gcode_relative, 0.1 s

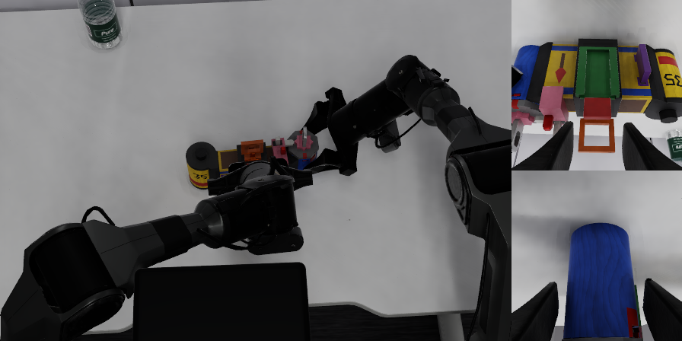R 380 -100 56, -4 62 -78, -100 -7 -1, 59. L 307 -9 127, 60 4 -80, -7 100 0, 32. Camera -193 17 1144, 45 -2 -89, -5 -100 0

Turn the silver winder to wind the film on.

T1 G91 G1 X0.1 Y0.6 Z-0.4 A0.0 B0.0 C0.0 S58.2
T2 G91 G1 X0.0 Y0.0 Z0.0 A0.0 B0.0 C0.0 S31.2
